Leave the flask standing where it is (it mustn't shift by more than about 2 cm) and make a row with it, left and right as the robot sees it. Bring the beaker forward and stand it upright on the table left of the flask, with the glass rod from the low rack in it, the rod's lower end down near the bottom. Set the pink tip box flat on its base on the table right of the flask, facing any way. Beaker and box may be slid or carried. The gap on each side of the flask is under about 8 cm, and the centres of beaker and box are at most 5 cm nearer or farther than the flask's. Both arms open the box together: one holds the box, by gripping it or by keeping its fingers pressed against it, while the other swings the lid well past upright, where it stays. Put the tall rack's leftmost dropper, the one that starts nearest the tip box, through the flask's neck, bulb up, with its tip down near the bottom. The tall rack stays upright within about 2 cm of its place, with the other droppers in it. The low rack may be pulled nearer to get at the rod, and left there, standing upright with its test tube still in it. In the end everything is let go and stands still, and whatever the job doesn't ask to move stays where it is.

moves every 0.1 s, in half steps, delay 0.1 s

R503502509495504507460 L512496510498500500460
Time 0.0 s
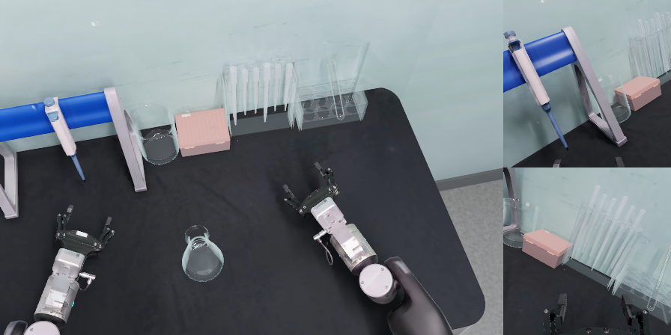C561 R525747383453508588581465547070e589722255 L417752365515512598593532482069e399721225

R505502517491508515460 L525492521498500500460
R505502527488512524465 L541484534498500498471
R507502532483516529484 L548484541496500497489
R506502534482518531494 L551480543496500499500
R506500536485516530500 L553478546496500499500
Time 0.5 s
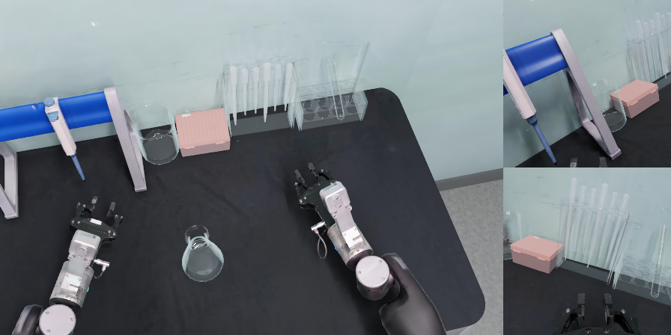C561 R527748388460511591590486541023e584725256 L424750371515515598593531481028e402722231

R506504536483516529500 L555478546496500497500
R508502536482518531500 L553480546496500497500
R506500536482518531500 L553480546496500497500
R506500534482516531500 L553480548496500497500
R508500536485516530500 L555480546496500499500
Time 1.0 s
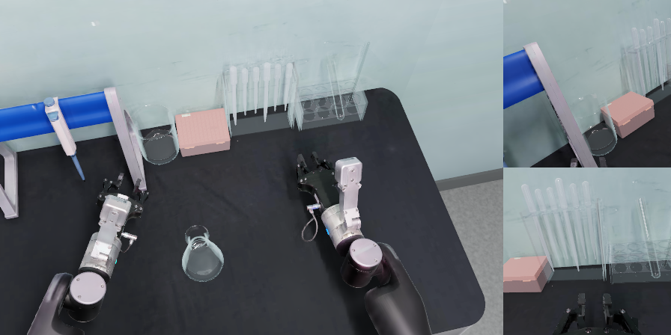C561 R528750397471516594595518527023e575727260 L437746383515520597594528480028e410723242

R510502536483518529500 L553480546496500499500
R506502536482516531500 L553480548492500497500
R506498536484516532500 L548482549489500496500
R508502534482518531500 L539484543485498495500
R506502534482516531500 L528488537481498495500
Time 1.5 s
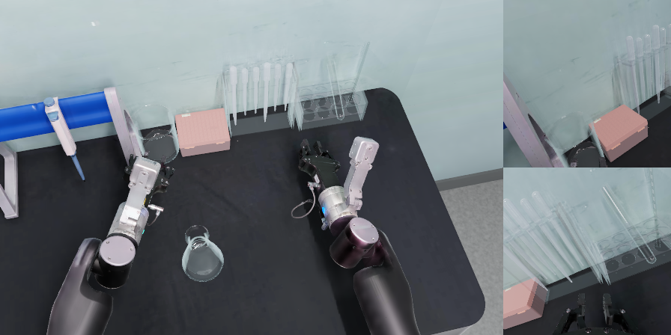C561 R531751405479525595589546507023e565728266 L449743394514528595594525479028e418721255

R504500535483516529500 L518490534481498493500
R506500536483518529500 L511490532481498493500
R504498535484516532500 L507492528481498495500
R505500531485514528500 L506490523483498495500
R502500523491510519500 L505492517489498494500
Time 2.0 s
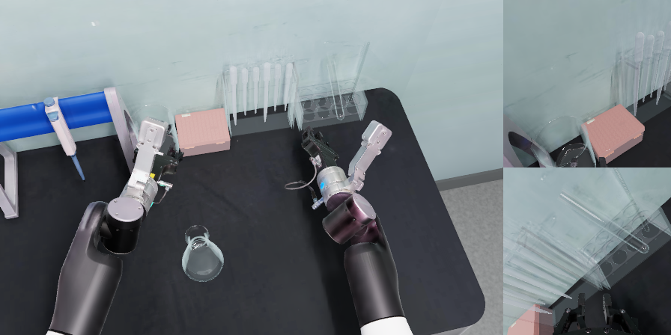C561 R533753414485535592573567486023e556725274 L453743401514545588596516477028e424714266

R499498518493508515500 L502494513492500497500
R502502514491508515500 L503498509492500497500
R501498516491508515500e502486521 L502496511492498497500
R499500516491506515500e504484521 L505498509492500497500
R502498511497502506500 L503496507e494484513
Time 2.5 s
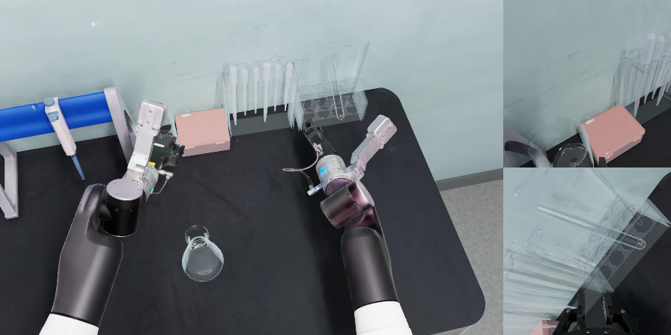C561 R533753418487541590561575475023e553722279 L453743403515552584596512476028e426710271

R505498509497504508500 L501496506494498497500e493482515
R504502511494506511500 L497500508492498501500
R500500510495504507500 L499498506
R497498506 L504496503
hold
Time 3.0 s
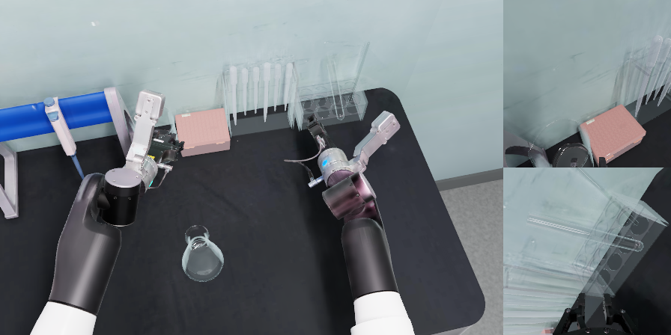C561 R535753420488543589556578470023e552719282 L453742405514555582597509477028e425707275

hold
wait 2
R497502504498504510500 L505506509
R497504508499508516500 L503512517
R496506513498512524500 L502514521
R495510517495514530500 L502514521
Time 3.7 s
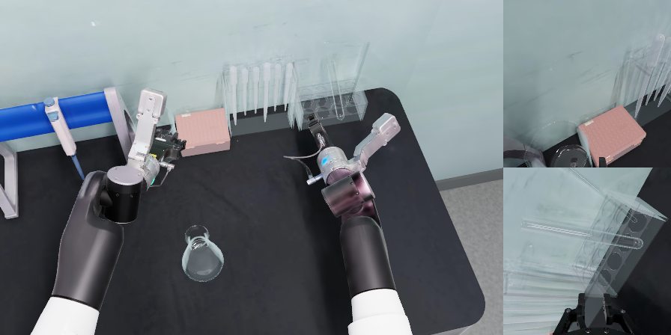C561 R534754421488543589548582467023e551718283 L454744407515555582597509476028e427705276

R497508520497514530500 L502514521
R496506522496514532500 L502514521
R494510521495516532500 L502514523
R494508523497514530500 L502512521
R495504515499508518500e504478521 L502506513
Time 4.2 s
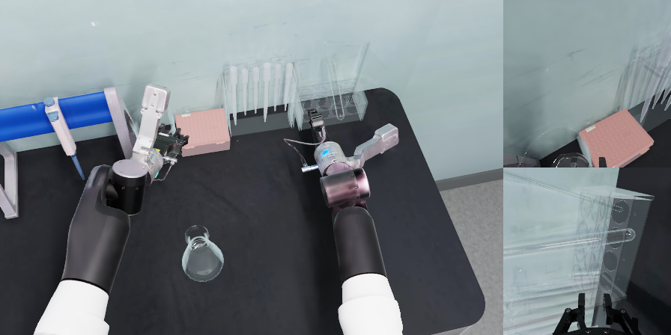C561 R533757426487543589518589459023e547712289 L454748412515555582597509476028e432699281

R500504512499506508500e509480518 L501502508
R504504515500502502500 L501502506
R502504514499502504500 L501502506
R504502515 L501502506
R504504515499502504500 L501502506
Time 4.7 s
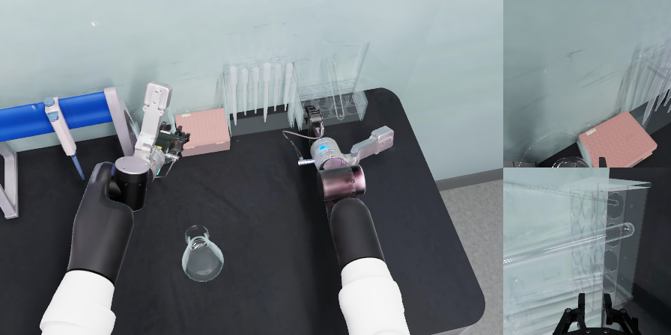C561 R532759430487543589509590458023e547705295 L455749414515555582597509477028e435695284

R505502515499504504500 L501502506
R507498509
R503496505
R506500501
R506502501
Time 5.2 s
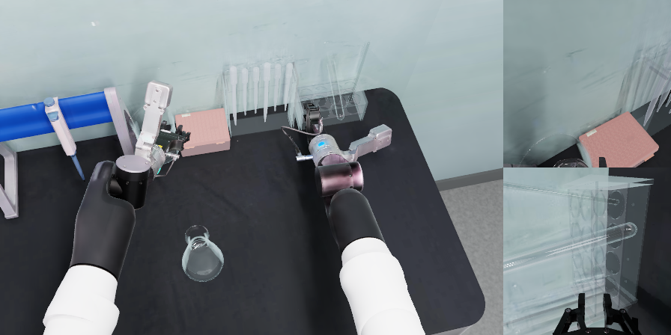C561 R531759431487543589507590457023e547695301 L455750415515555582597509477028e437693285

R508498501
R508498503
R506498501
R506498501
R506498501
R504500501
R506500501
R506500501
R504498501
R506498501500500500492 L500500500500500500492
R506498501500500500492 L500500500500500500492
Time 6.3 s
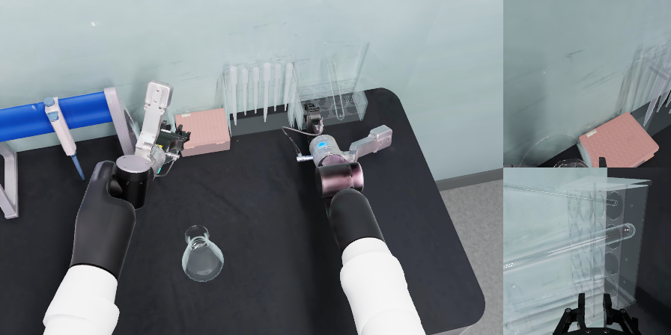C561 R531759431487543589507590457022e547695301 L455750415515555582597509476026e437693285

R506500501500500500487 L500500500500500500484
R506498501502500500489 L500500500500500500486
R506500501500500500491 L500500500500500500489
R506504499500502500493 L500500500500500500492
R506504499500502500495 L498502500500500500493
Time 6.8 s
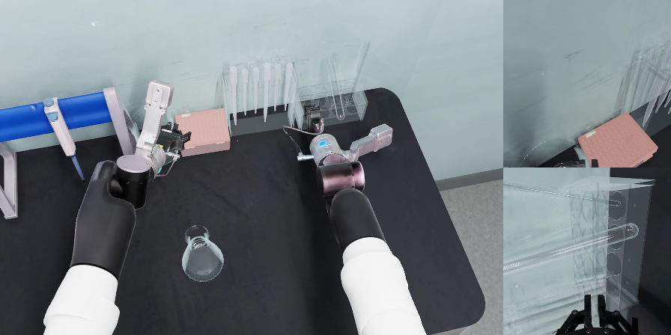C561 R531758432486543589506590458008e547695301 L455750415515555582597509476007e437693285

R504504499500500500495 L498502500500500500495
R504504499 L498502500500500500495
R505504495 L501492480
R504504489 L507482461
R505506481e499584449 L509486451
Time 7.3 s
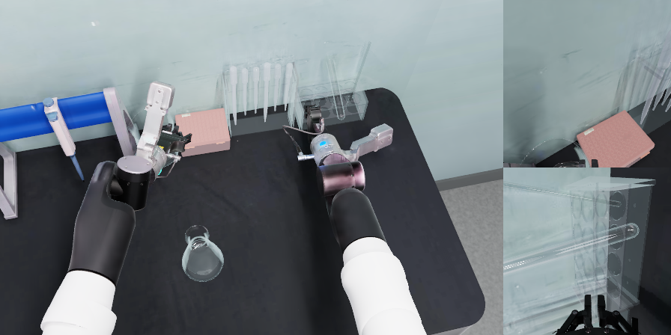C561 R532758432486543589506590458008e547697300 L456749412515556581597509476007e434697282

R502510474500502498493 L511492449
R503512472498504500494 L513496447
R505512468498506500494 L515494448
R509512463498508500494 L516494444
R509514459498508500494 L517496440e474536453
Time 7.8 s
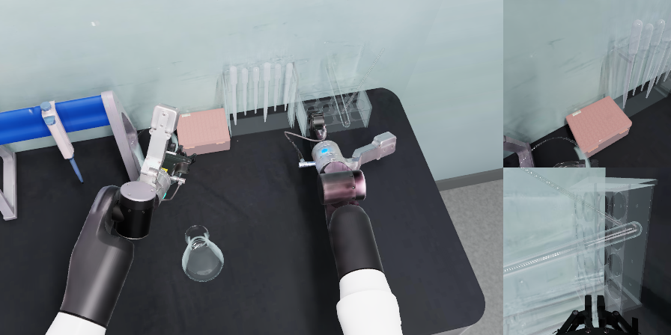C561 R533757427490542590505591458007e546712289 L459747399515556582597510476007e427711270

R509516459498508500494e510542455 L522496435e476534451
R509516459498510500494e515536460 L526498431
R507514473497504495494 L522498455
R506514475496504497494 L512498455
R509514471498506500494 L506496440
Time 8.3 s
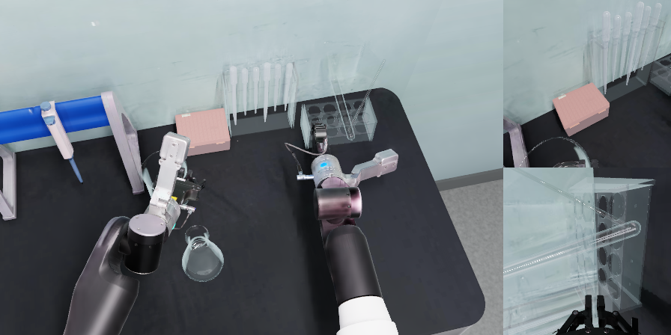C561 R535757419496542591502591458007e547720280 L464747385515556582597509476007e423719259

R507516471498506500494 L510498443
R507514473496506499494 L496500442
R507514473496506499494e520514479 L480496438
R507514471498506500494e526516478 L474500430
R505514481 L485500457
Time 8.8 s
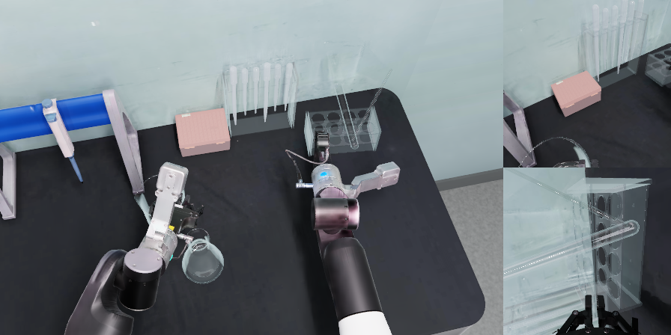C561 R536757414500542591499591458007e548724275 L464747369515555582597509476007e419725247

R505514481496504497494 L481500458
R508514475496506499494 L471496446e462502451
R507514471496506499494 L465500433e454500439
R504514478e520508487 L477498455
R503514480498504500494e524506490 L481498460
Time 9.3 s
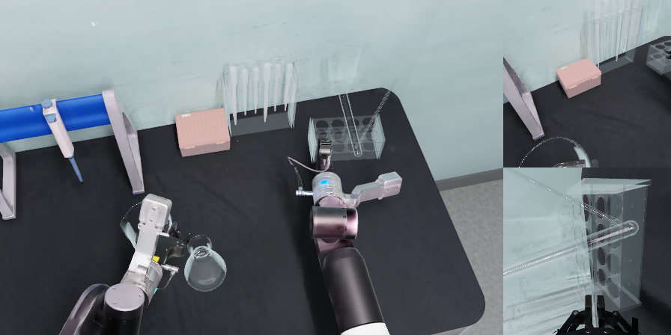C561 R538757409504542591497591458007e550726271 L458747356515556582597509476007e412726235

R505512481 L477496455
R505514481498504498494 L474498453
R505514483 L478498462
R505512485 L483496471
R504512489e519500497 L491496484
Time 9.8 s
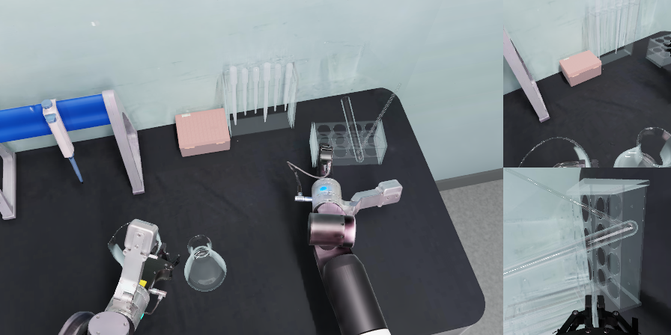C561 R539757406506541591497591459007e553728269 L454747345516556582597509475007e407725225

R504512489496502499494e520500499 L492500488
R504512489 L492504488e480490488
R504512489 L490506488e480490488
R504512489496502499494 L494506489
R504512489 L496504489
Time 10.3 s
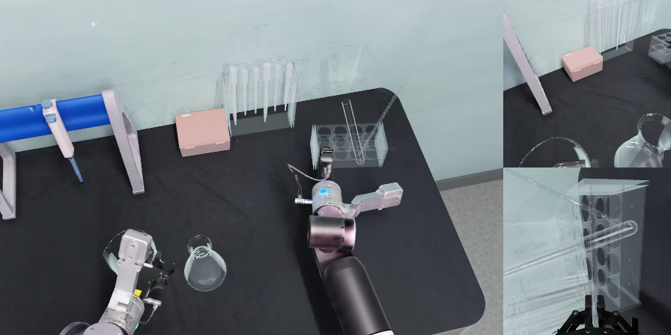C561 R539757405507542591496591458007e556728268 L452749342515556582597509476007e403724222

R504512489498504500494 L494504489
R504514489e514500498 L493502491
R502514490e516500499 L495502493
R503512494 L496502497
R503512494 L496502497
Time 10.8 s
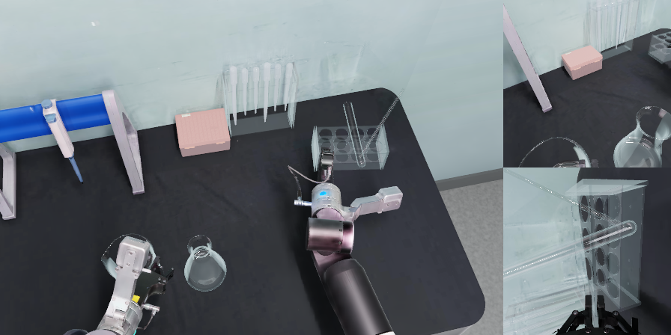C561 R539758404509541591495591459007e557728268 L451749340515555582597509476007e402723219

R501512494
R501512494 L496502497
R503512494
R503512494
R501512494
R501512494
R503512494
R503512494
R501512494
R501512494
R503512494496500499524 L500502500500500500529
R503512494496500499524 L500500500500500500529
R503506496498500500518 L502500500500500500522
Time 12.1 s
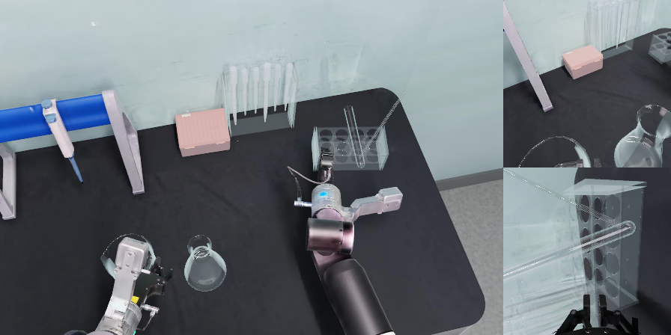C561 R539759403509543590496590457018e557728268 L451750340515555582597509476021e402723219

L502498502500500500506
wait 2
L502496502
L502496502
R500484478499498494500 L499478484
R502468454498494489500 L496458465
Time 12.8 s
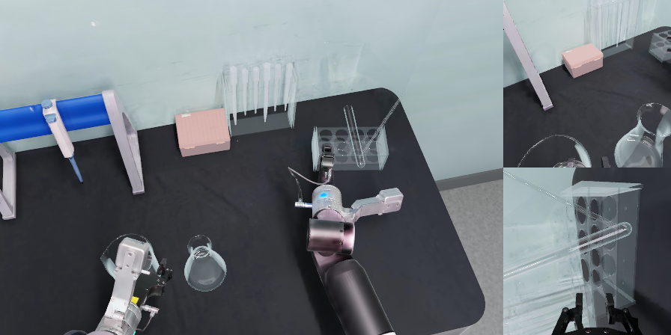C561 R540759402509544589496590456029e558728267 L451749339515556582597509476035e402723218

R510464463497490481500 L506454452
R520468481496488477500 L518458446500498498500
R517472493498488479500 L522468453
R519472497498488479500 L536500468499498494500
R521472498494486475500 L549530476497496493500e522510490
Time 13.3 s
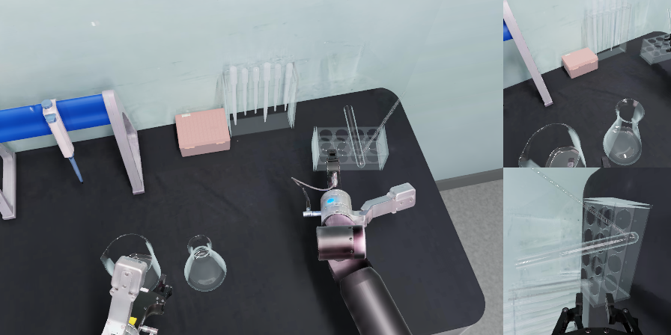C561 R542752396508546588514587453029e568728264 L453741328514555582597509477035e403723211

R520474499498490479500 L548534480497496495500e517508495
R518470503499490482500 L541544487497498495500
R518474501496488477500 L539556495497498495500
R522470504498490479500 L536558494497498495500
R520472503496488479500 L538556494497496495500
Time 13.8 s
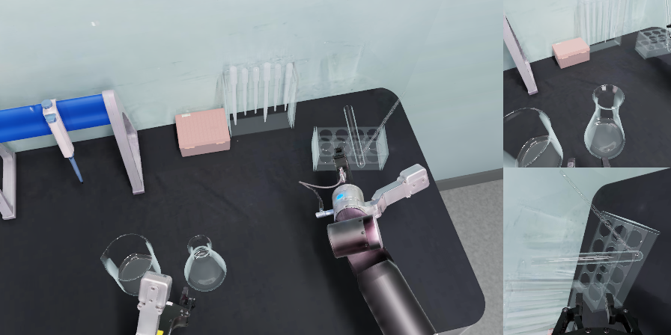C561 R547747395507549587535580451029e576724266 L463751325513556581598504481035e408725210

R522472504496488477500 L538562494497496495500
R523470506498490479500 L538558494497496495500
R527472509496486475500 L532554502
R532470514495484471500 L532552512497498495500
R545470524493484468500 L520534526
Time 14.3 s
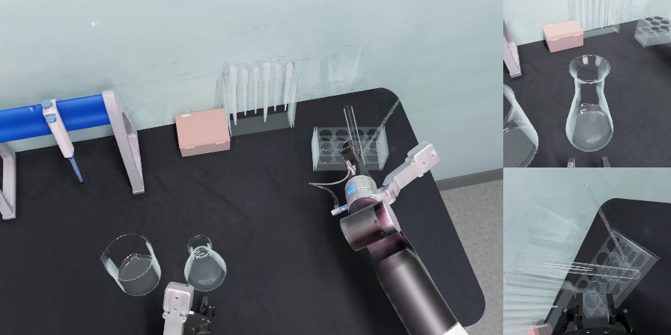C561 R552742395507553585557568453029e583719270 L471766325512558580599501484035e414728210

R549474533493484468500 L508514534
R553484546495486473500 L503500529
R551494556498488477500 L501498520
R550498551498492479500 L499496516
R546500549497492481500 L497496516
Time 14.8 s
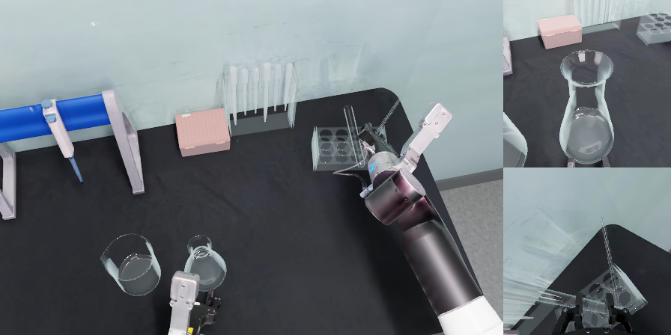C561 R564739405509556582577549459029e588711277 L472770331513559580599500484035e417730215

R540498548498492486500 L498496514
R539500541498496487500 L498496512
R531500534498496489500 L498498510
R518498525499496492500 L501498508
R513498520499498494500 L501496508
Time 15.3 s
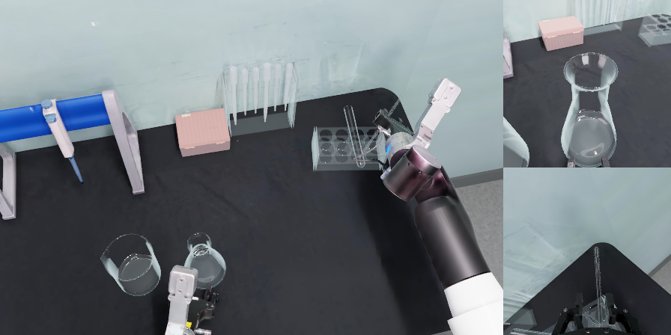C561 R573740415510557582585538463029e588705284 L471770333513559580599500484035e417730216

R509500518499498496500 L500496510
R507498517499496496500 L498496510
R507498516 L499496508
R508498514501498496500 L501496506
R506500513501498494500 L501496506
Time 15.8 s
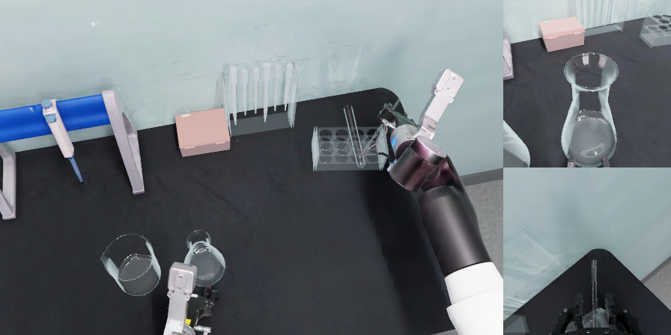C561 R576741418511558581587535464029e586702287 L471770334513559580599500484035e417730217

R506500513 L501496508
R502498511498498498500 L499496506
R499496506 L499496504
R495496503 L501498504
R498498502 L501498504
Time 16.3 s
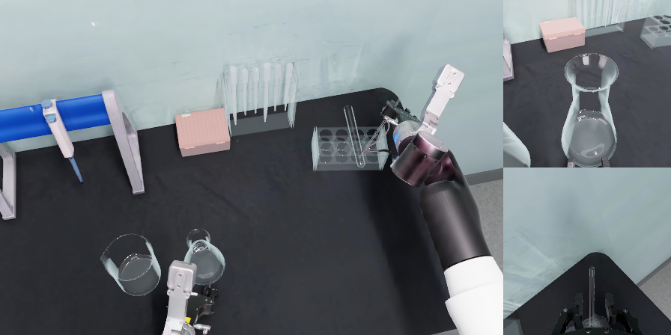C561 R578741420511558581588532464029e585701289 L471770335513559580599500485035e418730218

L502496502
L502496502
L502496502
L502496502
L502496502
L502496502
L502496502
L502496502
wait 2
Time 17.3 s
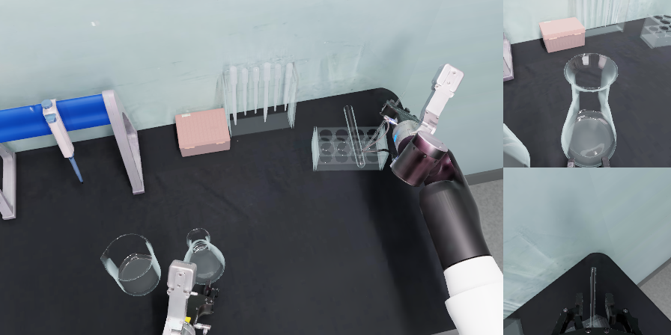C561 R577741420511558581588532465029e585701289 L471770335513559580599500485035e417730218

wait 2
R499504504 L496484477
R501506508 L492466452
R501506508 L478458450500504500500
R503504509 L468452462500508500500
R503504509 L462452471502508502500
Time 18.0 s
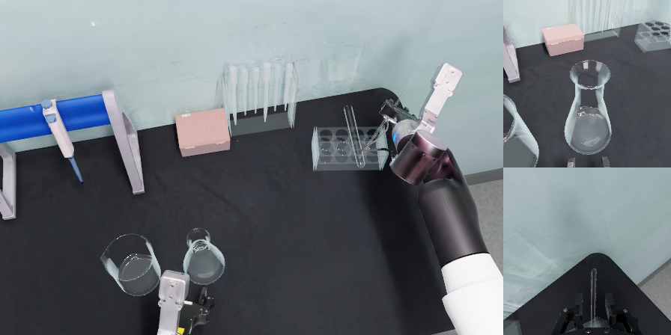C561 R577742422511558581588532465029e584700290 L468762328515558580598499483035e413728212

R503506509 L461452479502508502500
R501506508 L456450482502510500500
R501506508 L454448486502508500500
R502506511 L450452485502508502500
R502506511 L449452487502510500500
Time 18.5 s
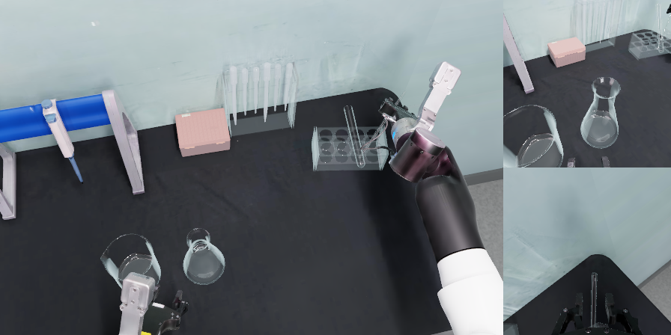C561 R578743424511558581588532465029e582699292 L458748324521556580597499475035e400720207

R502506511 L446456486502510502500
R502506511500500498500 L441460488501508504500
R503506509 L437464489502508502500
R501504508 L437468489502508502500
R503504509 L433476490499508504500
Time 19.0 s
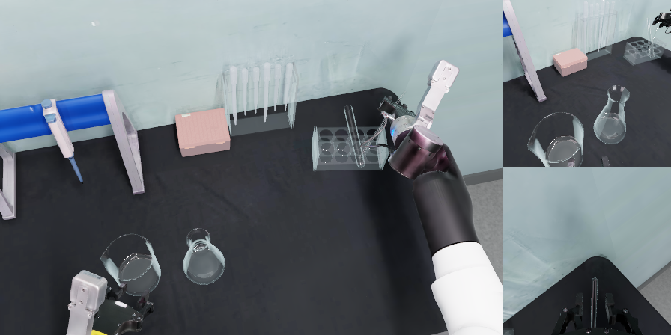C561 R578745426511558581588531465029e579698294 L445736321529555579594499466035e387707202

R503504509 L429482490500508502500
R503504509 L426486493502506502500
R501504506 L428496492499504504500
R501502506 L436500493498504502500
R501502504 L446502495
